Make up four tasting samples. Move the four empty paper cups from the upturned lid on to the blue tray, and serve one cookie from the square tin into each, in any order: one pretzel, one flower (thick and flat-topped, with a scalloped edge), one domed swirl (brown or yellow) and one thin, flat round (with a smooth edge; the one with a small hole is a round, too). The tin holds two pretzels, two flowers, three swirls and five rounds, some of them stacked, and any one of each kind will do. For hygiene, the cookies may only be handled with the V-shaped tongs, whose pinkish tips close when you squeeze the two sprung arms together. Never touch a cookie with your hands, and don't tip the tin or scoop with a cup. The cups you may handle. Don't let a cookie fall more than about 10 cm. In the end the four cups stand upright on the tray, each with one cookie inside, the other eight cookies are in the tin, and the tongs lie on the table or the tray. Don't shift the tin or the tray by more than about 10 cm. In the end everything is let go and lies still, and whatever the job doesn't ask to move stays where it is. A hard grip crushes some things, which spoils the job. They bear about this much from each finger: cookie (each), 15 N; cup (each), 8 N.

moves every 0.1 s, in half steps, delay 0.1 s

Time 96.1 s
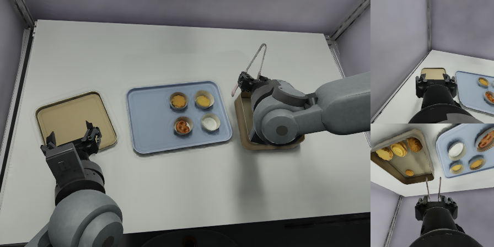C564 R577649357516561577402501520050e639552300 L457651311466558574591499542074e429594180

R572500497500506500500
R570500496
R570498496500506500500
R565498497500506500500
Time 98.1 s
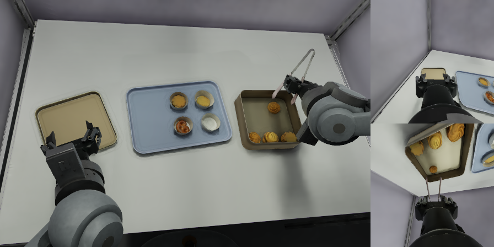C564 R607649357522562576404501527050e663552288 L457651311466558574591499542074e429594180

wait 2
R499520497
R499540497
R501558496
R503558499
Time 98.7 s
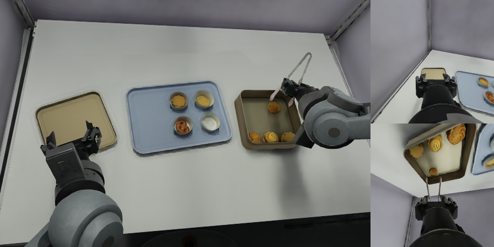C564 R607655356522562576404501527050e662554289 L457651311466558574591499542074e429594180

R503548499
R502536501
R500518500500502500490
R502506501
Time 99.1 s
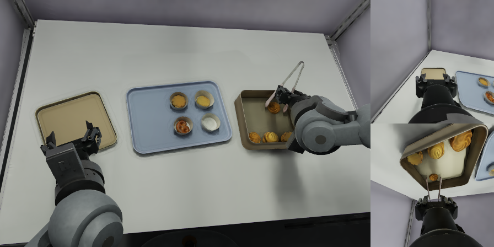C564 R607662356522562575404501527048e660559290 L457651311466558574591499542074e429594180

R501500503500500500486
R501500503500500500490
R502500501500500500492
R502500501500502500495
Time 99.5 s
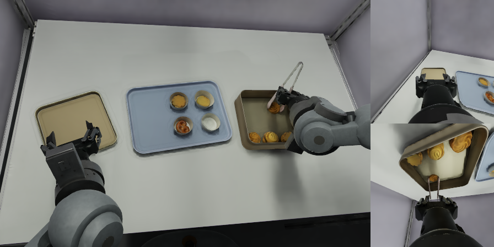C564 R607662356522562575404501527039e660559290 L457651311466558574591499542074e429594180

R502500501500502500495
R499500502500500500495
R498480499500500500505
R500462500
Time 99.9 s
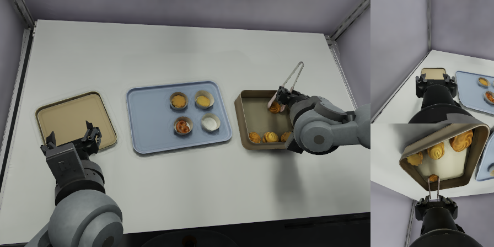C564 R607662356523562575404502528039e660558290 L457651311466558574591499542074e429594180

R497442501
R498436499
R496444499
R496456499
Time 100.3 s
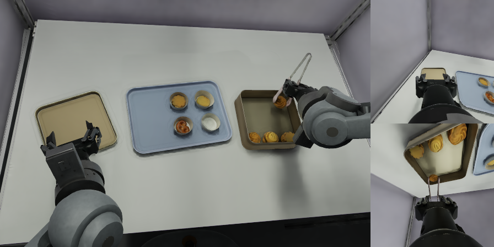C564 R607650356523562575404502528039e663553288 L457651311466558574591499542074e429594180

R498478499
R498492499
hold
hold
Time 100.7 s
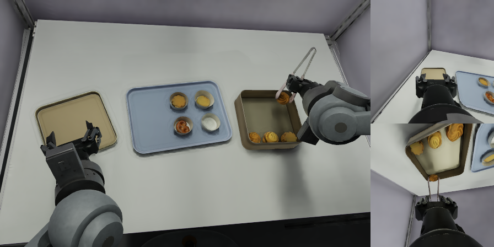C564 R607648356523562575404501528039e663550288 L457651311466558574591499542074e429594180

R480500490500496500500
R459500484500492500500
R437502480500488500500
R431502478499488502500
R429502478499488502500
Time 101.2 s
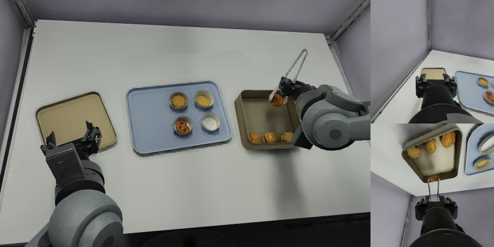C564 R599648354519562576403502523039e659551290 L457651311466558574591499542074e429594180

R429500478500488500500
R429500478500488500500
R428500477500488500500
R429502478502488501500
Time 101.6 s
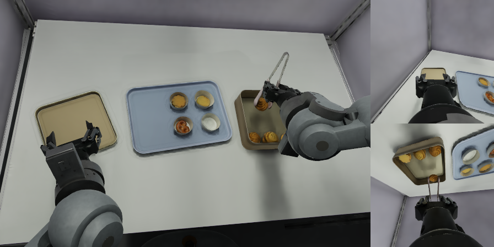C564 R584648349512562578401502514039e650552296 L457651311466558574591499542074e429594180

R428502477501488503500
R430502476499488502500
R429500478500488500500
R431500478500488500500
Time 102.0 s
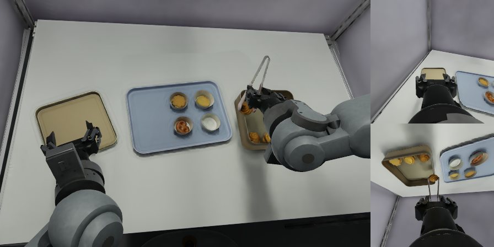C564 R572648345506562579400501507039e643554299 L457651311466558574591499542074e429594180

R431500480500488500500
R432500481500490500500e445500516
R435502480500490500500e448500514
R461500490500494500500
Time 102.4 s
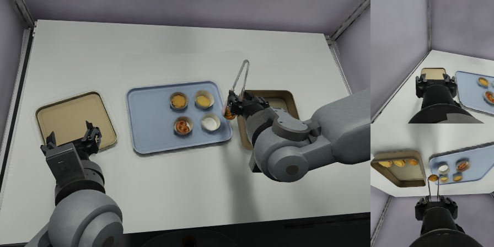C564 R557648340499562579400501498039e632555302 L457651311466558574591499542074e429594180

R469504492500494500500
R467508490500494500500
R466508489500494500500
R474510495
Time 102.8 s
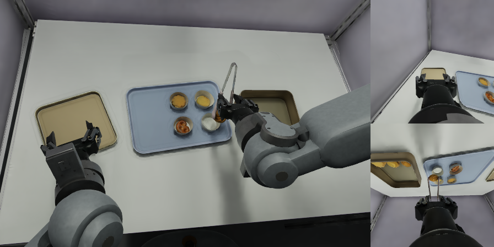C564 R551650338497562578400501495039e627556303 L457651311466558574591499542074e429594180

R482512497502496501500
R486514497
R491514496
R493508497
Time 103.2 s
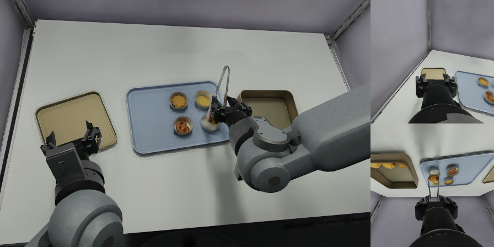C564 R548652337495562579400501493039e625558304 L457651311466558574591499542074e429594180

R496508499
R498510499e503516499
R498512499e503518499
R500514500
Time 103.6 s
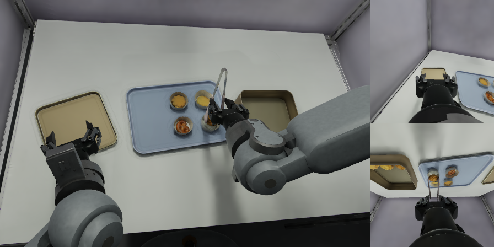C564 R548654337495562579400501493039e624560304 L457651311466558574591499542074e429594180

R499508502
R499504502
hold
hold
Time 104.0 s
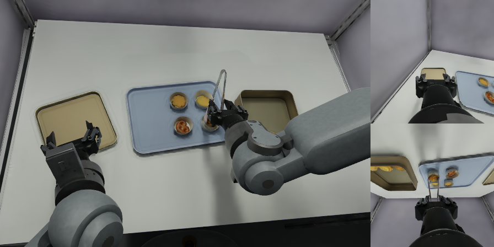C564 R548655337495561579400501493039e624561304 L457651311466558574591499542074e429594180

hold
R500500500500500500514
R500500500500500500508
hold
hold
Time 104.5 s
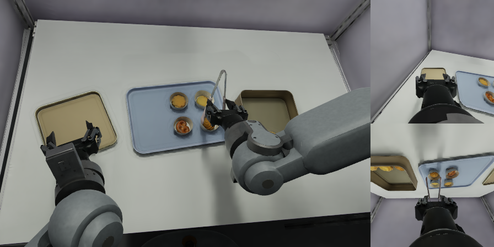C564 R548655337495561579400501493050e624561304 L457651311466558574591499542074e429594180

hold
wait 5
R499492508487504499500
R501484515477510498500
R499470525474518501500
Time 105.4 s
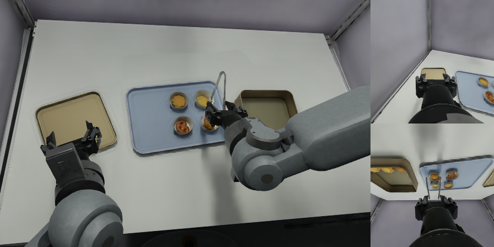C564 R548655337498568573400502496050e625559304 L457651311466558574591499542074e429594180

R499476519470520501500e502456501
R498482510471522504500e489452502
R498484506475524503500
R497500486474524505500
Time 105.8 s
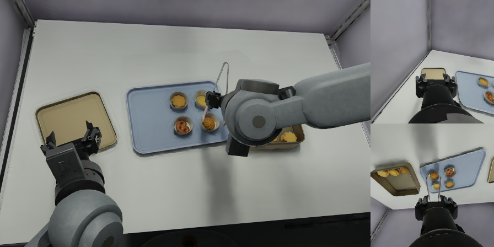C564 R549652338508583556401501511050e625554304 L457651311466558574591499542074e429594180

R497510475473526505500e482484502
R498518465472526506500e480478503
R499512474476526506500
R504518467476528508500
